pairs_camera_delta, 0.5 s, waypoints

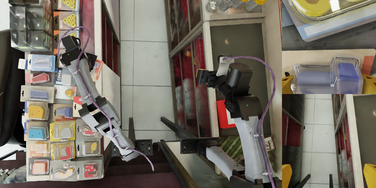R 299 -97 739, -7 -56 83, 100 -2 7, 85. L -258 -133 881, -6 0 100, 30 -95 2, 67. Camera 974, 6 -1 -100

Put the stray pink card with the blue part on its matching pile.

R: rotation rx=+0.0 ry=+0.0 rz=+0.0 grip=+1 | L: position x=+3 y=+1 z=-53 rotation rx=+4.7 ry=-2.7 rz=+1.3 grip=-23
